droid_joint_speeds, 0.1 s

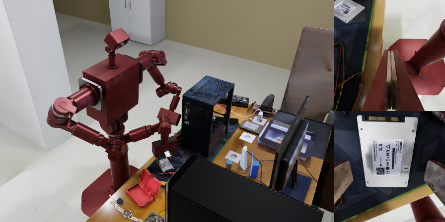R joints 149 -115 -114 -55 6 112 68, 388 -11 53, -1 0 -100, -52 -85 1, 74. L joints 70 65 -48 -124 -55 76 31, 257 171 87, 2 -70 -71, -100 -3 0, 0. Base. Camera 1115 -1094 1292, -45 69 -56, 84 55 0

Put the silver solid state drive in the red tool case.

[-0.08, 0.02, 0.00, 0.15, 0.00, -0.25, 0.08, 0.00, 0.00, 0.00, 0.00, 0.00, 0.00, 0.00, 0.00, 1.00, 0.000, 0.000, 0.00]
